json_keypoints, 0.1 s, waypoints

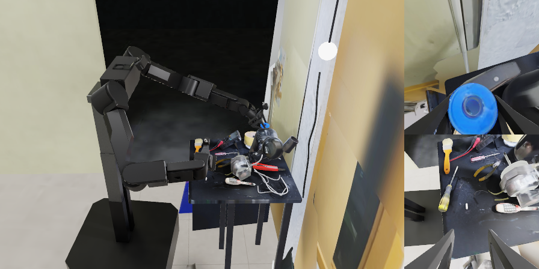R 424 -223 177, 5 71 -71, 100 -7 0, 43. L 706 220 119, 75 -10 -65, -12 -99 1, 51. Camera 551 -1548 1251, -9 82 -56, 99 11 0
{"right": {"points": [418.4, -308.1, 261.7, 392.9, -221.2, 176.9, 455.4, -225.4, 177.0]}, "left": {"points": [616.2, 231.7, 197.3, 701.9, 184.5, 119.1, 710.4, 255.4, 118.3]}}

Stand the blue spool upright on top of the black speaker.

{"right": {"points": [417.9, -308.6, 261.3, 391.4, -221.4, 176.9, 455.7, -225.7, 176.9]}, "left": {"points": [632.7, 238.2, 198.3, 719.9, 197.9, 120.5, 727.3, 256.0, 120.8]}}
